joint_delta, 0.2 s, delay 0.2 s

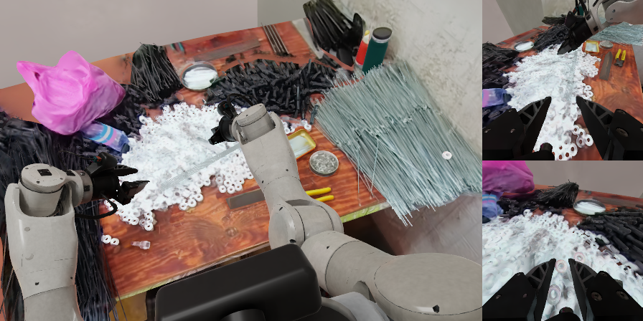R joints -46 -100 108 -41 -41 28 32, 678 -101 41, 68 31 -67, 41 -91 0, 26. L joints 62 -68 -84 -78 20 29 -77, 529 147 122, 34 -66 -67, -89 -46 0, 45. Camera 0 4 882, 54 -13 -83, -30 -95 -4

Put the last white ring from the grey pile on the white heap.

R489496494462495524517514 L500500500500500500500501
